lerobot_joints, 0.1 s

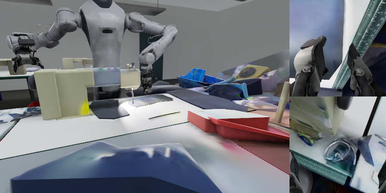R joints -147 -60 147 -122 -33 -42 30, 250 -442 231, 75 32 -59, 38 -93 -2, 121. L joints 27 -32 13 -114 44 -8 -59, 237 241 34, 0 0 -100, -97 -23 0, 29. Camera 1241 -180 308, -89 36 -27, 38 93 0
{"right_j1.pos": -146.9, "right_j2.pos": -59.8, "right_j3.pos": 146.8, "right_j4.pos": -122.2, "right_j5.pos": -32.8, "right_j6.pos": -41.8, "right_j7.pos": 29.6, "right_grip.pos": 100, "left_j1.pos": 27.3, "left_j2.pos": -31.9, "left_j3.pos": 12.8, "left_j4.pos": -113.9, "left_j5.pos": 43.9, "left_j6.pos": -7.7, "left_j7.pos": -58.6, "left_grip.pos": 24}

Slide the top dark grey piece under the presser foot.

{"right_j1.pos": -146.9, "right_j2.pos": -59.8, "right_j3.pos": 146.8, "right_j4.pos": -122.2, "right_j5.pos": -32.8, "right_j6.pos": -41.8, "right_j7.pos": 29.6, "right_grip.pos": 100, "left_j1.pos": 27.7, "left_j2.pos": -32.3, "left_j3.pos": 12.8, "left_j4.pos": -113.3, "left_j5.pos": 43.9, "left_j6.pos": -7.6, "left_j7.pos": -58.4, "left_grip.pos": 25}
